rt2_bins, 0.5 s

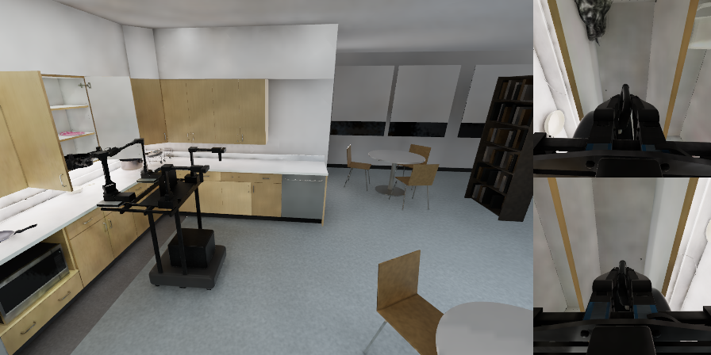R 504 -174 480, 100 -7 2, 2 -3 -100, 12. L 508 181 487, 100 6 3, -3 -1 100, 15. Camera -1610 2239 1136, 10 -94 -33, -99 -11 0

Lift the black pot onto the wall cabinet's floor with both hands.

0 129 127 128 127 128 128 255 128 128 127 128 128 128 255
